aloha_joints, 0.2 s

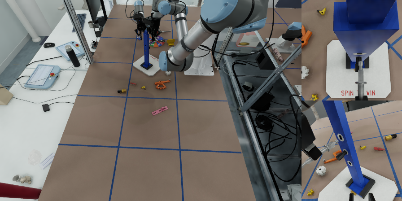R joints 48 -52 64 8 147 24, 497 -117 196, -17 82 -55, 97 4 -24, 26. L joints -27 -156 -94 -56 -99 -121, 406 -33 246, 11 16 -98, 78 -62 -2, 9. Camera 383 1114 1006, 2 -57 -82, -100 -4 0
[-0.464, -2.722, -1.637, -0.984, -1.725, -2.112, 0.10, 0.845, -0.915, 1.109, 0.136, 2.559, 0.415, 0.30]

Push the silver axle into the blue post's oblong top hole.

[-0.464, -2.722, -1.637, -0.984, -1.725, -2.112, 0.00, 0.850, -0.891, 1.065, 0.240, 2.589, 0.434, 0.30]
